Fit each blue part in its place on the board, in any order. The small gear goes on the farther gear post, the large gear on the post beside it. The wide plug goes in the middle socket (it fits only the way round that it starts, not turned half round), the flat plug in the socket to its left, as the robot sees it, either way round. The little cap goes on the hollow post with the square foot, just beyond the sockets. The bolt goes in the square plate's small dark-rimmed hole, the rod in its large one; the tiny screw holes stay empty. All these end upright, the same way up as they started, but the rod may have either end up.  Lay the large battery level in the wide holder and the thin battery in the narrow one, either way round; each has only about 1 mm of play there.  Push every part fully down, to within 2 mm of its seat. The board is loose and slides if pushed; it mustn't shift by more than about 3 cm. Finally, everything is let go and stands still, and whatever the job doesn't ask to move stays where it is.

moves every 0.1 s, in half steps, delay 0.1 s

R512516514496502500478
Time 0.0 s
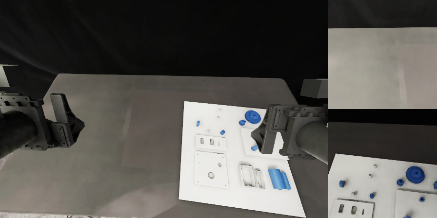C559 R565584279501570572600498500074 L441577284503562578600499497074

R525534526490506503478
R538554539484510504491
R544570545479510504508
R542572546478508505500
R541568549480508506500
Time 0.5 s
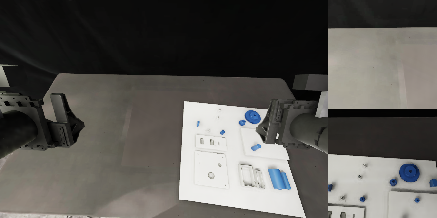C559 R571591285505575566600498494051 L441577284503562578600499497074

R541566549482508505500
R543568548482508505500
R530550532486504503500
R530552532484506504500
R534554539484506504500
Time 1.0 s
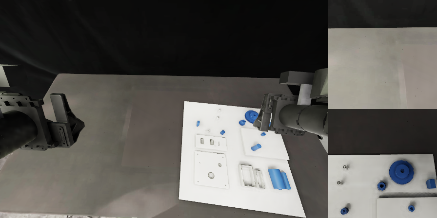C559 R579603294508582557599499487051 L441577284503562578600499497074

R543566543480508506500
R533562524480506506500
R530562523480506506500
R529554526485506506500
R532554531485508506500
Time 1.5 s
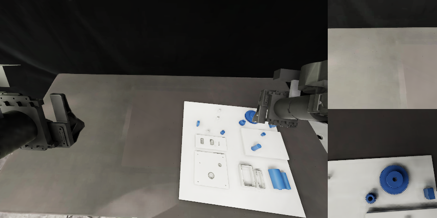C559 R585611302509587549598499482051 L441577284503562578600499497074

R528556519485508506500
R521548514487506505500
R518542509487506505500
R517536507488506504500
R517536507488506504500
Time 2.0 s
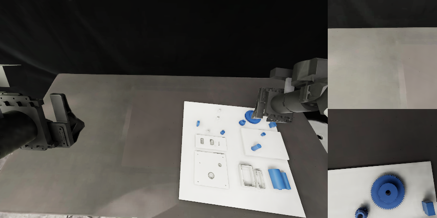C559 R590617307510589544598500480051 L441577284503562578600499497074

R515536503488506504500
R514538502490506503500
R513538500490506503500
R513538500488506504500
R513534500490506503500
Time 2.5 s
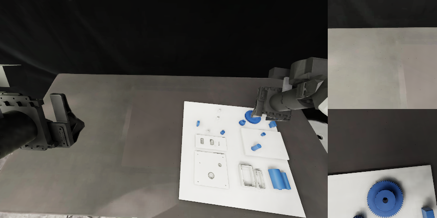C559 R591620309509590542598500478051 L441577284503562578600499497074

R511530494491506505500
R507526492493504504500
R507524492493504504500
R505524493492504502500
R505524493492504502500
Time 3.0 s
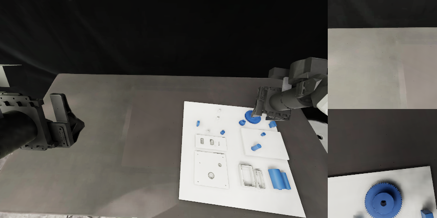C559 R592621310509591541597500477051 L441577284503562578600499497074

R505522493494502501500
R503514494
R503506496
R501504497
R499504498
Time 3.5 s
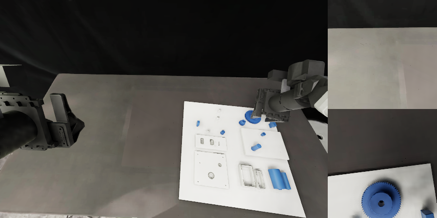C559 R593623309509592538597500476051 L441577284503562578600499497074

R499504498
R499504498
R499504498
R499504498
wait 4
R502508512504500500500
R507514526508500498500
R506514524506500499500
R504514521506500499500
R506508524508500498500
R506502524511500499500
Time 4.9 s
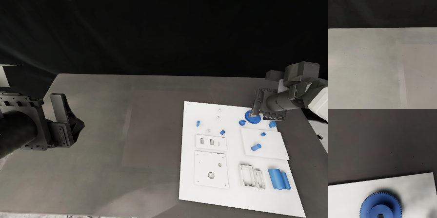C559 R594626313510590542597500476051 L441577284503562578600499497074

R505506518506500499500
R502508512
R501512506
R501510506
R501508506
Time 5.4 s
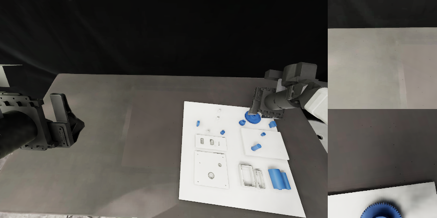C559 R595628316511589545597500476051 L441577284503562578600499497074

R500508504
R500510500
R499510498
R498512496496500502500
R497512495
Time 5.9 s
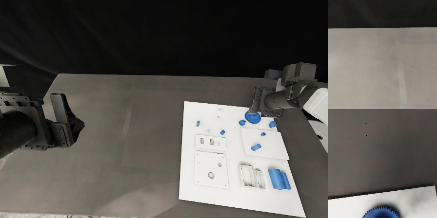C559 R595628317511588546597500476051 L441577284503562578600499497074

R498510496
R498504496
hold
hold
R499498498500500500460
